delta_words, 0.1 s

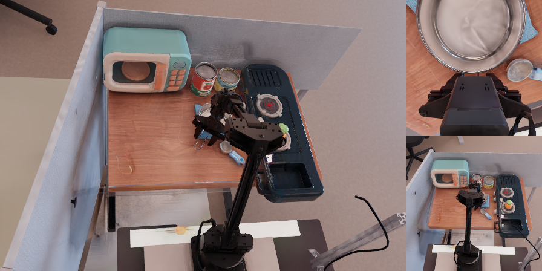R 190 863 543, -11 98 -15, 90 4 -44, 35. Camera 890, 18 83 53, 98 -21 0

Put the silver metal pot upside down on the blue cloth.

R left 3 up 10 near 10 tipaway 15 cw 1 tipleft 3 open 8
